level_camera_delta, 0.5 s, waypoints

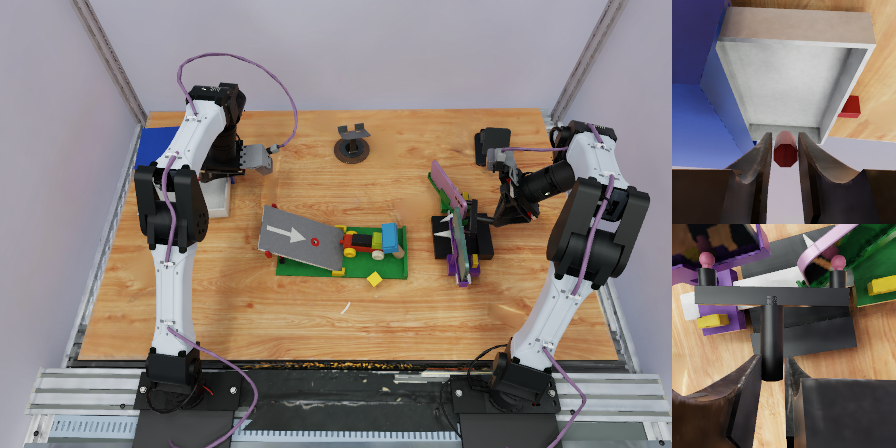R 325 847 531, -71 70 2, 22 19 96, 16. L -317 857 663, -22 97 4, 6 5 -100, 15. Camera 958, -2 85 52, 100 2 0

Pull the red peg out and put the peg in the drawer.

R499499500500500501484 L497517492494500504485
